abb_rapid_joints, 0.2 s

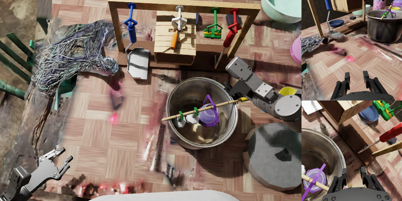R joints 79 72 -113 -111 59 20 -11, 469 -240 219, 67 29 -69, 65 -67 35, 29. L joints 39 64 22 -86 -46 -49 -26, 264 284 132, 69 -69 -20, -70 -71 0, 30. Camera 127 20 967, 35 -1 -94, -2 -100 0
T_ROB_R: MoveAbsJ [78.8,72.4,-113.1,-111.2,58.6,19.7,-11.0], vmax, fine, tool0;
T_ROB_R: g_MoveTo 28.6;
T_ROB_L: MoveAbsJ [38.7,63.9,21.9,-85.9,-46.3,-49.2,-26.0], vmax, fine, tool0;
T_ROB_L: g_MoveTo 29.6;

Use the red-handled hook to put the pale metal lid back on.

T_ROB_R: MoveAbsJ [70.9,70.0,-108.6,-108.9,67.0,10.0,-22.7], vmax, fine, tool0;
T_ROB_R: g_MoveTo 30.2;
T_ROB_L: g_MoveTo 30.3;
